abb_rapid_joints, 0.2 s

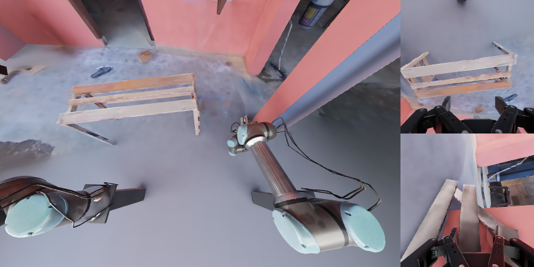R joints 99 19 70 -236 -142 123, 614 -481 70, 64 -70 -32, 14 -31 94, 63. L joints 72 -127 111 -102 -82 -16, 367 564 861, 49 0 -87, -1 100 0, 88. Camera 104 -18 1069, 40 2 -92, 3 -100 -1
T_ROB_R: MoveAbsJ [99.0,18.7,69.5,-236.2,-141.8,122.7], vmax, fine, tool0;
T_ROB_R: g_MoveTo 62.6;
T_ROB_L: MoveAbsJ [72.5,-127.5,111.4,-102.2,-81.6,-15.7], vmax, fine, tool0;
T_ROB_L: g_MoveTo 87.6;

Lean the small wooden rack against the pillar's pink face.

T_ROB_R: g_MoveTo 64.2;
